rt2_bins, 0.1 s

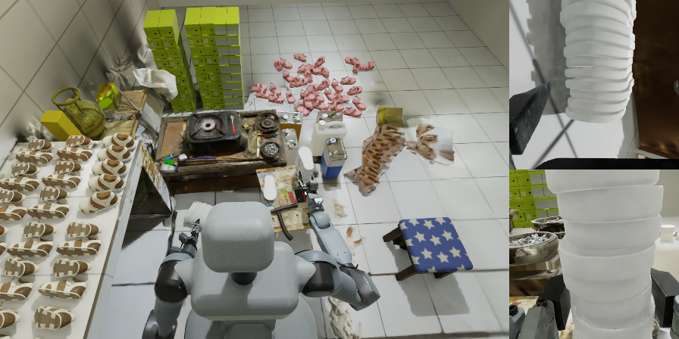R 604 -308 366, 99 11 -3, 11 -99 0, 55. L 419 307 81, 87 -8 -49, 47 -17 87, 101. Camera -166 -37 1580, 55 0 -84, -2 -100 -1

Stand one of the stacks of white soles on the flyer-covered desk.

0 128 128 128 128 128 128 220 130 129 126 128 128 130 0
